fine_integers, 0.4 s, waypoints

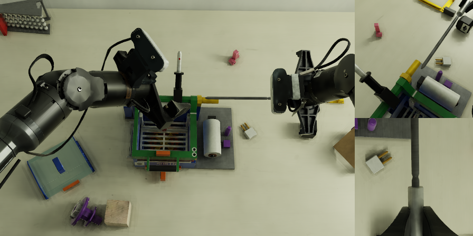R 366 -251 171, 30 22 -93, 95 1 31, 12. L 336 -2 257, 40 -66 -64, -84 -54 3, 99. Camera 3 2 849, 42 -3 -91, 0 -100 4
36593,-25138,17095,20853,21810,5793,1163,33619,-234,25730,22083,-11925,10143,9862

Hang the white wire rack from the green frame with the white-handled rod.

36528,-25497,11406,21304,21985,5565,0,33620,-240,25721,22082,-11928,10150,9975
